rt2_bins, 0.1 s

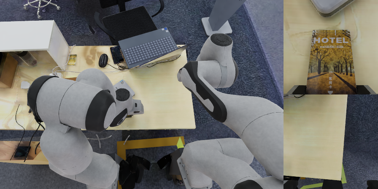R 330 -249 300, -2 1 -100, 1 -100 -1, 78. L 279 103 34, -1 1 -100, 0 -100 -1, 51. Camera -45 35 1057, 40 -3 -92, -8 -100 0

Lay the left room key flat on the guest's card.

0 128 128 128 128 128 128 0 128 128 128 129 129 128 101
